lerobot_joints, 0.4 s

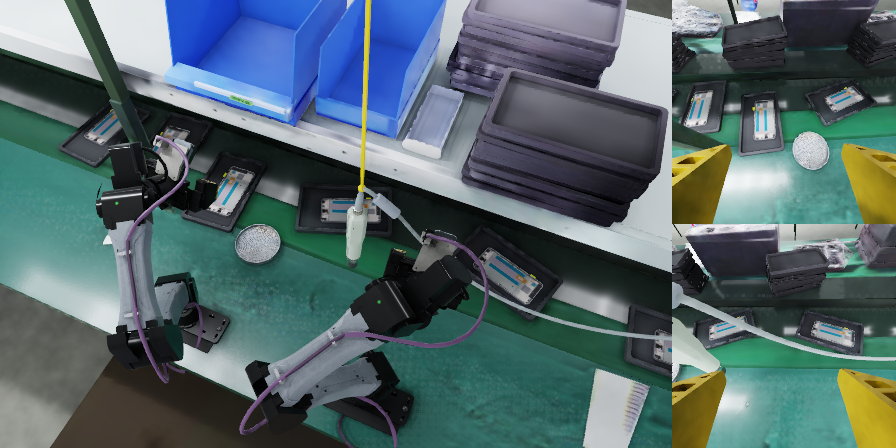R joints -39 39 64 -67 -34 -25, 189 -267 300, 83 4 -55, 3 -100 -2, 93. L joints 35 40 63 -65 31 23, 194 262 292, 82 -6 -57, -6 -100 2, 93. Camera -320 -292 1152, 51 22 -83, 40 -92 0
{"right_j1.pos": -39.1, "right_j2.pos": 39.0, "right_j3.pos": 64.2, "right_j4.pos": -66.6, "right_j5.pos": -33.5, "right_j6.pos": -24.9, "right_grip.pos": 100, "left_j1.pos": 34.5, "left_j2.pos": 39.6, "left_j3.pos": 63.1, "left_j4.pos": -65.3, "left_j5.pos": 30.8, "left_j6.pos": 23.4, "left_grip.pos": 100}

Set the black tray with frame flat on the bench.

{"right_j1.pos": -39.1, "right_j2.pos": 39.0, "right_j3.pos": 64.2, "right_j4.pos": -66.6, "right_j5.pos": -33.5, "right_j6.pos": -24.9, "right_grip.pos": 100, "left_j1.pos": 9.6, "left_j2.pos": 39.0, "left_j3.pos": 54.2, "left_j4.pos": -56.0, "left_j5.pos": 16.2, "left_j6.pos": 15.7, "left_grip.pos": 91}
